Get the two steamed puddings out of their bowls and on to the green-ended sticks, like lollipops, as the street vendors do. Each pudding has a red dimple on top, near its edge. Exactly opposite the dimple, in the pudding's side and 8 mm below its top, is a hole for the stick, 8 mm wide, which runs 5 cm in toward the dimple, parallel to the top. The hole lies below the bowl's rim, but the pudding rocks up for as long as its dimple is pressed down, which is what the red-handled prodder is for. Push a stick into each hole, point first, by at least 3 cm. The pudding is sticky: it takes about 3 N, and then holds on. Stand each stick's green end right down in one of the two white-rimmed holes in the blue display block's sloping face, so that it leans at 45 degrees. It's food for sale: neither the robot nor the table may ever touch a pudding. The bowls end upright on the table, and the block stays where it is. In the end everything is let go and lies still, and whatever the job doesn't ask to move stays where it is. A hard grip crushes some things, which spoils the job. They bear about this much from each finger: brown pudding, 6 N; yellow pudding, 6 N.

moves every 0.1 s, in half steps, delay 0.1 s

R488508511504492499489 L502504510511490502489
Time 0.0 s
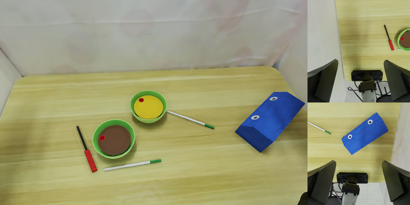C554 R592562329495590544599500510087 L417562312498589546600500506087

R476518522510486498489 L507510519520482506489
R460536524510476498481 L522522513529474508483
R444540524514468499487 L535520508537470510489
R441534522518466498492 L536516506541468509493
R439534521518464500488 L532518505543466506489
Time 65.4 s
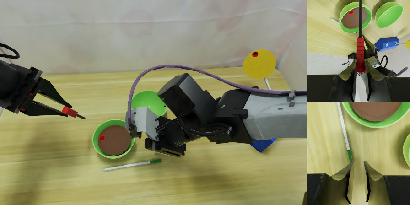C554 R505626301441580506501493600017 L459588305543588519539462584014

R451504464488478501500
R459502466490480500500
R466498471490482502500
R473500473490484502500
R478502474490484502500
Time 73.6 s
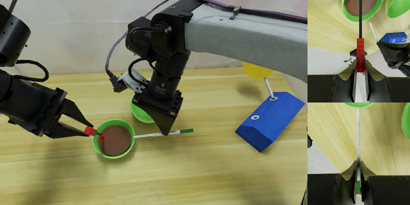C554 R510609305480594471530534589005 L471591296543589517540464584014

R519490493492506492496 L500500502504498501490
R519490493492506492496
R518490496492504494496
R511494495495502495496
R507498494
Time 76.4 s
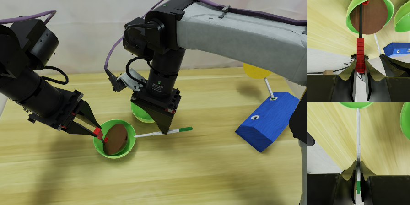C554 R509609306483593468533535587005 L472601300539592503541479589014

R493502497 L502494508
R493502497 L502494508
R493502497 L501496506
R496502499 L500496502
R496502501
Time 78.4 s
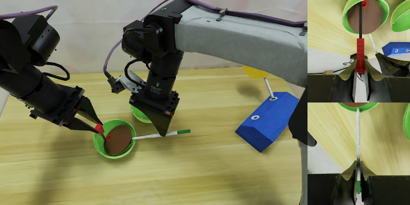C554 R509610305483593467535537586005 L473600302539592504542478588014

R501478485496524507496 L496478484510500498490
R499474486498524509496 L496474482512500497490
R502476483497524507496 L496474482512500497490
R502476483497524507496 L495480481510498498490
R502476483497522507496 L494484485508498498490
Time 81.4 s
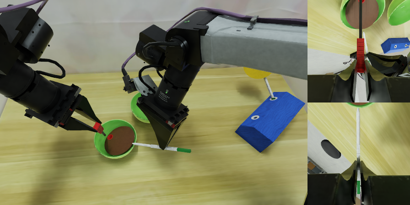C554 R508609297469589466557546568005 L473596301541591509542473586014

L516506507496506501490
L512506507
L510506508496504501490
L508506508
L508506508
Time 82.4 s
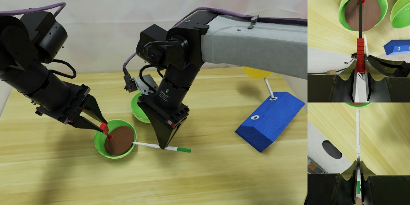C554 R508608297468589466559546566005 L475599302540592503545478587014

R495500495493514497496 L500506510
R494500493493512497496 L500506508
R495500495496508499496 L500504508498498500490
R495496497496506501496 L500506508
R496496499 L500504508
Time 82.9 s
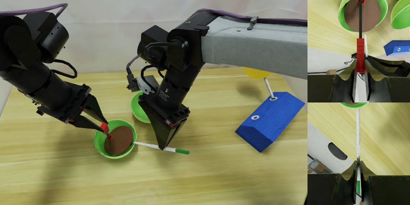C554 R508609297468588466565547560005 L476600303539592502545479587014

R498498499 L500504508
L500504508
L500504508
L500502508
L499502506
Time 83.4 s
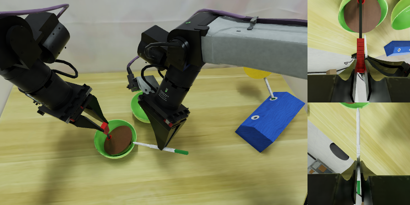C554 R508609296467588465565548559005 L476600303539592501545479587014

L501500504
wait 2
R498500500
hold
R497502503
R493504506
R491506506
R489508507500500498496
R487510507
R485512508
R483514508
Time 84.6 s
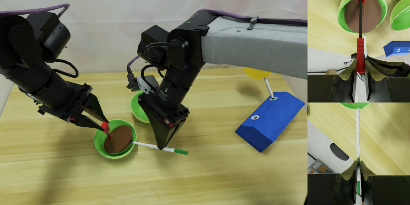C554 R508609296467588465565548558005 L476600303539592501545480587014

R480516509500498498496
R478518511
R476518512
R478518509
R480516509499496496496
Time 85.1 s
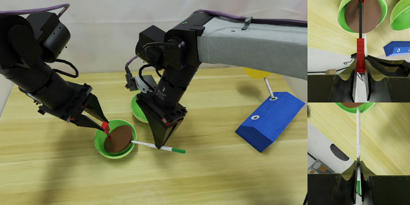C554 R506609298467588465566548558005 L476600303539592501545480587014

R483514506
R487514505
R492512502
R492512500
R492512500
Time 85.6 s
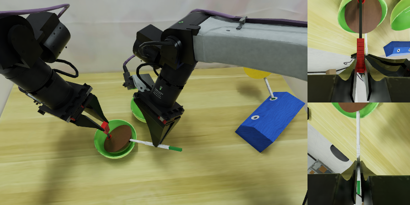C554 R505610299466588466565548558005 L476600303539592501545480587014

R497512497
R501508496
R503502497
R504500499
R505500497
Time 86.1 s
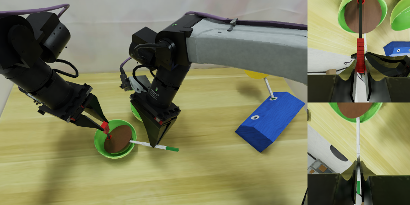C554 R503611299467588465565548559005 L476600303539592501545480587014

R505502497
R504502499
R504502501
R504502501
hold
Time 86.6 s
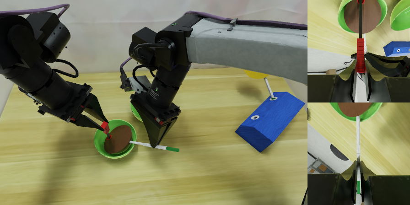C554 R504611299468588464566548558005 L476600303539592501545480587014

hold
R495506505
R490510509500500502496
R480516513
R473518515
R475514514
R474514512
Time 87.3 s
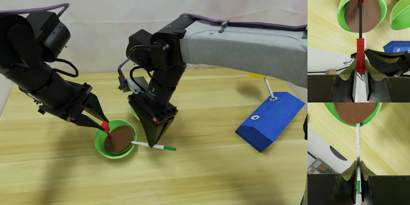C554 R502613300469588464566547558005 L476600304539592501545480587014

R476514512
R476514512
R476516512
R474516512
R476518512
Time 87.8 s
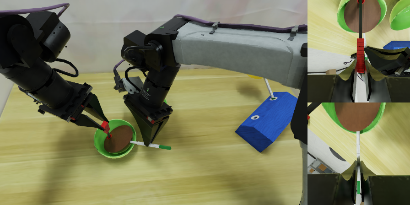C554 R499615301469588464566547559005 L476600304539592502545480587014

R476518512
R476520512
R476520512503500505496
R478520511503500505496
R480518509503500505496
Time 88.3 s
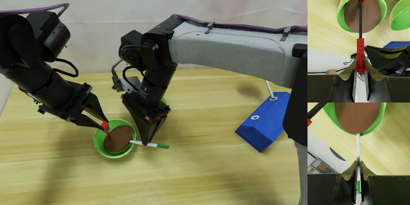C554 R499615302470588463566547559005 L476600304539592502545480587014

R480518509503502505496
R480518511503502505496
R480518511503502505496
R481516508
R484514510503502505496
R488508509503502505496
R494502508
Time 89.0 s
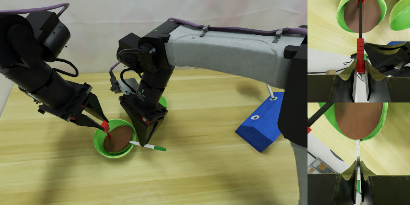C554 R497617302469588463565548559005 L476600304539592502545479587014

R499500504
hold
hold
hold
hold
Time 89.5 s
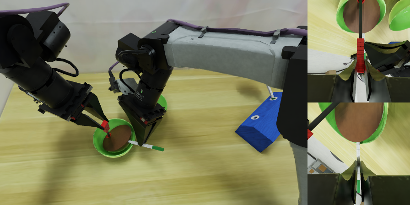C554 R496618302468588464565548559005 L476600304539592502545479587014

R504496499
R504496499
R503496497
R503496497
R503496497
R503494497 L500496492500502500490
R503490497 L501490487504502499490
R503490497 L498468476513502495490
R504490499 L494446466525504492490
R504490499 L486426460533506490490
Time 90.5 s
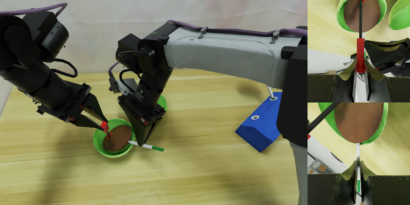C554 R496618302468587464565548559005 L475599303540592505544476586014

R503490497 L478418460539510491490
R501486498500498502496 L456440488530508497490
R500482498503500503496 L436460515521506503490
R500480498 L444482525512506507490
R496462501507500513496 L448486541516506517490
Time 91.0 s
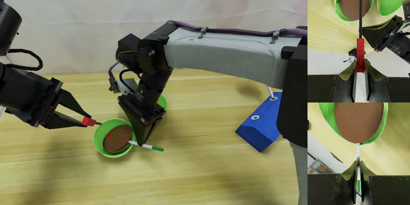C554 R496618303467587464565548559005 L469587300545587521542459581014

R493444504512500524496 L448492549519504526490
R491424504519498537496 L456500547526500539490
R485404506526498549496 L464508539530498550490
R496404517535500553496 L475514524534498558490
R507412529540500554496 L481512523541500560490
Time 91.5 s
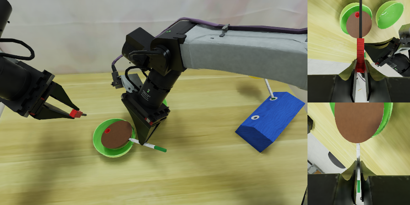C554 R497613302458586472560550563005 L463588304532591526550461577014

R529434543542504546496 L479512523542496556490
R543450553546506538496 L475512526541492552490
R539462550542504531496 L475506533537490543490
R542464556545504526496 L477502532538490540490
R545464561547506526496 L479500534540490540490
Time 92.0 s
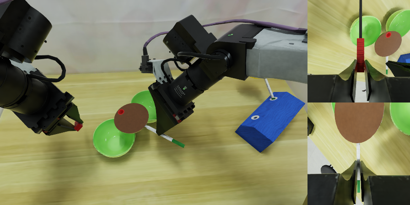C554 R507607306442581492556547569005 L463593301508593536565467568014

R544464557545506524496 L483498531539492536490
R551462560549506523496 L483496531539492536490
R552458562553506524496 L483496531542490537490
R546460557549504523496 L486492528541492534490
R549456560551504523496 L486494526541492534490
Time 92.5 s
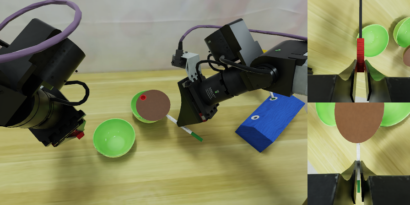C554 R521607313436576512558538572005 L463598299491588547574475562014

R550456564555504524496 L486492526543492535490
R544458555551502523496 L488490526540492532490
R546452555553502524496 L489494523540494532490
R544444557557500526496 L491500521538494532490
R537444553555498524496 L494502518534496531490
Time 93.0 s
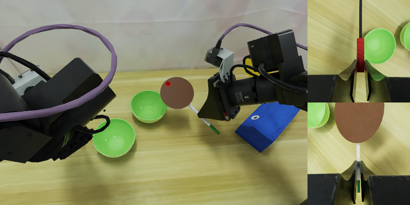C554 R535607321433566534564527572005 L463601297477579557580481557014

R540440554557496524496 L495506515534498533490
R542436558561496523496 L495508512535500535490
R537438553556496520496 L492506510532500531490
R541440550557498517496 L493504512534500531490
R545440551557498517496 L488502511534500531490
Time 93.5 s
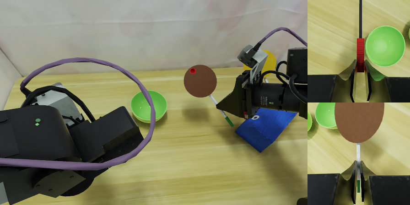C554 R548607328433552553569518570005 L465607295468569565585490552014

R555444549557500515496 L487504507533502533490
R559446548555502514496 L483500508528500532490
R551446543554500512496 L482490512527500527490
R544452539551500508496 L481484515526500523490
R528454532545496506496 L483480514523502519490
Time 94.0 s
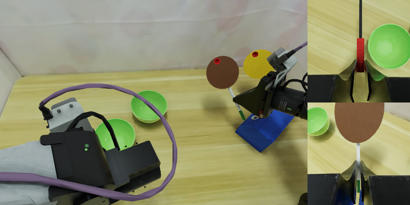C554 R563607334436536568576512564005 L466612293461560570586496550014

R521460526538494503496 L483480514521502518490
R517462521533492502496 L483478514519502518490
R516468517529494501496 L483478514516504517490
R513472511525494502496 L485478514516504517490
R511472510523494501496 L485478514516504517490
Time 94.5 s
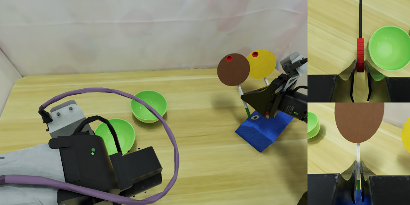C554 R569608337438527574578507562005 L465612293460557572586496551014

R511472510521494501496 L487480513514504515490
R505470511520494499496 L490484511511504512490
R503474505518492500496 L494488510508502508490
R502478501518492500496 L497492507505502505490
R504480501516492500496 L499496504
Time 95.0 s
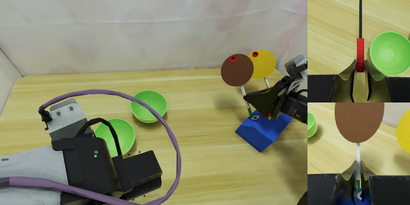C554 R571609337439524575578506562005 L464610294457550575587499550014

R501478504516492498496
R497474507516492498496
R497474507516492498496
R497474507514492499496
R497474507514492499496
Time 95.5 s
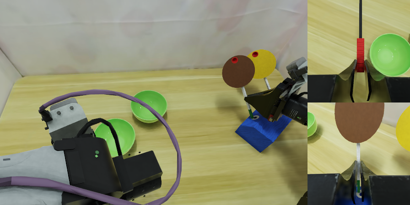C554 R572609336438523575578506562005 L463609295457549576587499549014

R497476507512494497496
R497482507510496498496
R499486506508498498496
R501488506505498497496
R501492506
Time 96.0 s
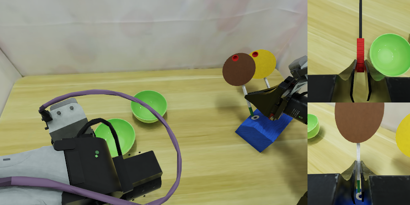C554 R571607336436520574576503565005 L463609295457549576587499549014

R503494503
R503496503
hold
hold
hold
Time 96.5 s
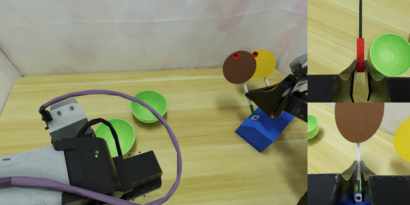C554 R571606337436519574576500565005 L463609295457549576587500549014

R500504498
hold
hold
hold
hold
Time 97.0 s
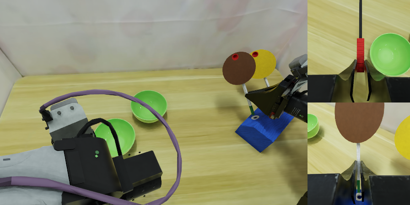C554 R571606337436520574576502565005 L463610295457549576587500549014

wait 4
R502502500
R504504499500502500496
R505506497500504500496
R509508496498506500496
R511512495498506500496
R513516493496506501496
R510520491495506503496
R508522490495506503496
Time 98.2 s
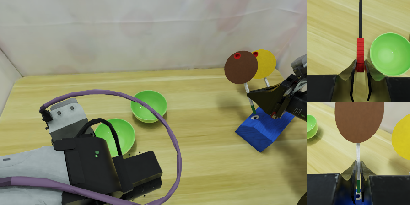C554 R573606337437519575577501564005 L463610295457549576587500549014

R505524488495504503496
R504524489494504501496
R504522489494504501496
R502522489495504503496
R502522489495504503496
R502522489495504503496
R502520489494504501496
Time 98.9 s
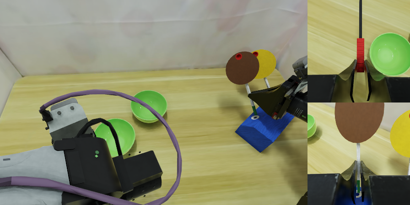C554 R573607337438520576578502563005 L464610295457549576587499549014

R503516493
R504508499
R502504500
hold
hold
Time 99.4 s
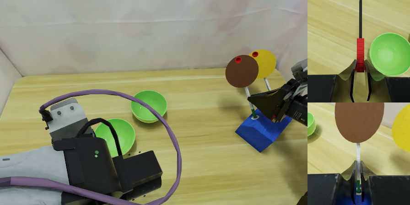C554 R574608336439521576579504562005 L464610295457549576587499549014

hold
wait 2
R500502498500498500496 L507512503503500495490
R501504496 L512526505504500491490
R502506491504494499496 L506548499504498491490
R501508485507488496496 L496568491503498495490
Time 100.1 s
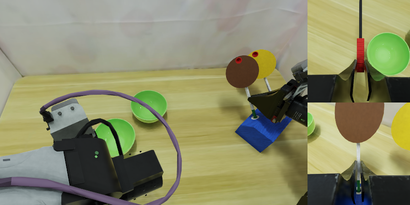C554 R574609336440522577579504561005 L465611295459550577587496549014

R498510482507486496496 L487576480
R498508482511484493496 L485578473500500500490
R497504486509486496496 L489556480
R497506486507488496496 L497552495500498500490
R497504488507490496496 L501552506500498502490
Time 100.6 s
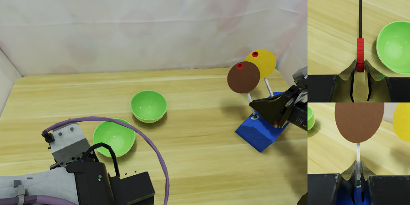C554 R576612333438522576578504562005 L463621292460550577587495548014

R499504488505492497496 L498556509
R498502490506492499496 L495546505499498506490
R496502493506492499496 L494538508499498506490
R496502493506492499496 L492534508497498507490
R496500493505492497496 L490532509498498509490
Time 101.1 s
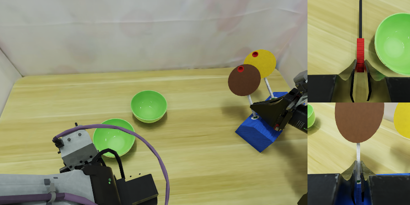C554 R576613332438521575577503563005 L465628293461550577587494548014

R496500493503494497496 L487532507498498509490
R496502493503494497496 L485532506496498511490
R496502493502494500496 L482526502496498511490
R497502495502494500496 L482526500496500511490
R497502495 L482528500498500511490
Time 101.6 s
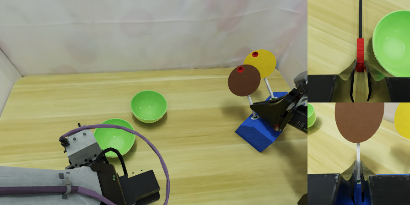C554 R576613332437520575577502564005 L466631295460550577587494549014

R497502495 L481526498498500511490
R499502496 L479520499498498511490
R499502496 L481514498498498509490
R500502498 L479514499498498509490
L479512499498498511490
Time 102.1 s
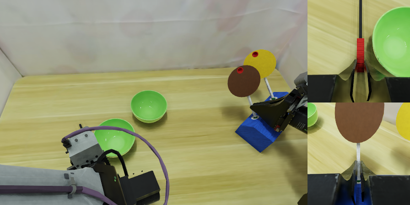C554 R576613332435520574575500566005 L466633295460550577587494549014

L479512499498498511490
L481510498498500511490
L485506499499500506490
L492502500
L496502499
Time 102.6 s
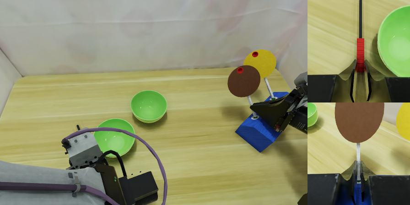C554 R576613332435520574575500566005 L464634295458549576587497549014

L496502499
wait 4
R500504498498502500518 L500502498498500500515
R500504498498502500518 L500502498498500500515
R500504500498500500515 L500502498498500500513
hold
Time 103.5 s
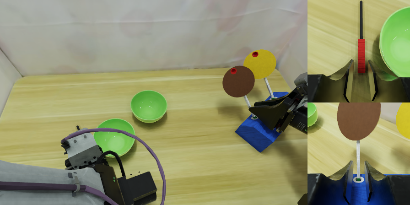C554 R576613331436520574576501566021 L463635295458548577587498549027

R499502488498498500500 L492496492498500500500
R501502477494496501500 L480490484497500505500
R511486469498498500500 L468474479497500505500
R516468465 L458456471495500505500
R501452471506496499500 L470432478
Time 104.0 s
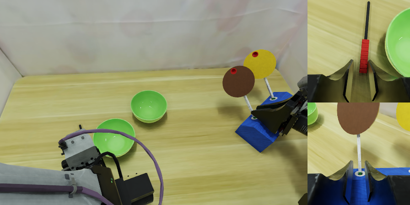C554 R578613328437522575577504564021 L460634294456548576587502549028

R480442478506494499500 L482418486500500498500
R470452487504492499500 L491420490501500498500
R474466494500494502500 L503426495
R481480498 L507436496
R488484503 L507446496501500496500
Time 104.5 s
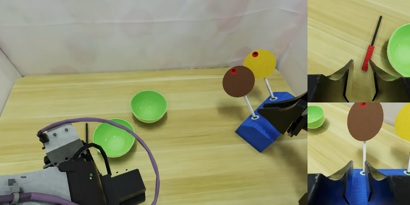C554 R577606325436520574576500565021 L457623292456549576587501549028

R491480506 L507452496503500493500
R496480509 L507454496503500493500
R500482508 L510456498503500493500
R502482510503502497500 L510458498503500493500
R502482510505502497500 L510460498503500493500
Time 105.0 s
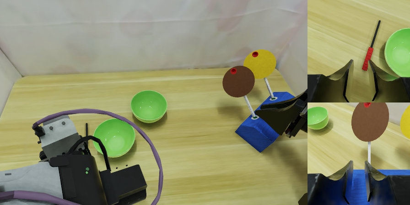C554 R575606324435521573575504566021 L457617292456549575587502550028

R503482512505502497500 L508460498504500493500
R502484510505502497500 L510466498504500493500
R502488508 L510470498504500491500
R503492503 L510474498504502491500
R500496502 L510476498504502491500
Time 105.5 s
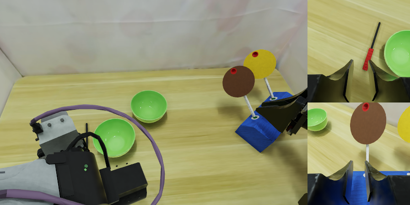C554 R575604325436520574576502565021 L457615292455549575587503550028

L512476497504502491500
L510478498504502493500
L510480500503500493500
L506486501
L502494500
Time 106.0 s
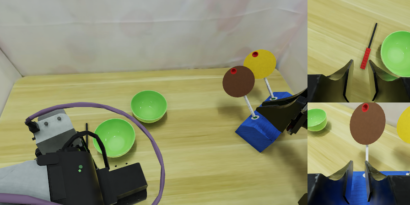C554 R575604325436520574576502565021 L458613292457549576587500549028

hold
hold
hold
hold
hold
